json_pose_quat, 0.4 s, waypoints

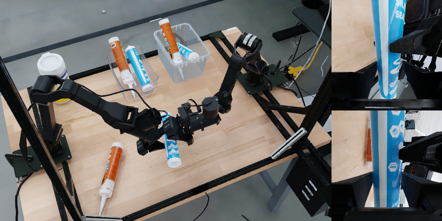R -169 48 126, 10 98 -16, 3 16 99, 46. L -213 53 131, -20 -70 -69, -17 -67 73, 56. Camera -843 352 1225, 56 -25 -79, -40 -91 0
{"right": {"position": [-0.169, 0.048, 0.126], "rotation": [0.029, 0.045, 0.759, 0.648], "gripper": 0.046}, "left": {"position": [-0.213, 0.053, 0.131], "rotation": [0.391, 0.911, -0.121, -0.058], "gripper": 0.056}}

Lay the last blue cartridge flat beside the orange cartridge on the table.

{"right": {"position": [-0.169, 0.047, 0.126], "rotation": [0.028, 0.048, 0.759, 0.649], "gripper": 0.032}, "left": {"position": [-0.215, 0.054, 0.127], "rotation": [0.386, 0.912, -0.124, -0.059], "gripper": 0.032}}
